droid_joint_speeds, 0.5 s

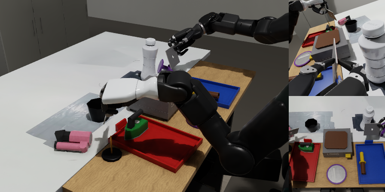R joints -55 -37 24 44 23 14 52, 568 -184 150, -3 96 -29, 96 -5 -29, 1, tips 20 79 202, 16 106 199, 3 68 134, -20 76 137, -43 84 138. L joints -32 8 12 -15 92 22 -50, 529 301 139, 65 -17 -74, 68 56 47, 2, tips 7 98 181, 9 124 177, 20 97 133, 42 104 129, 65 111 125. Camera 57 906 578, 45 -76 -48, -86 -51 1

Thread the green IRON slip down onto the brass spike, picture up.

[-0.02, -0.03, 0.12, 0.01, 0.12, -0.03, -0.05, 1.00, 0.000, 0.000, 0.000, 0.000, 0.000, 0.000, 0.000, 0.000, 0.000, 0.000, 0.000, 0.000, 0.000, 0.000, 0.000, 0.36, -0.32, 0.12, 0.10, 0.28, -0.17, 1.13, 1.00, 0.000, 0.000, 0.000, 0.000, 0.000, 0.000, 0.000, 0.000, 0.000, 0.000, 0.000, 0.000, 0.000, 0.000, 0.000]
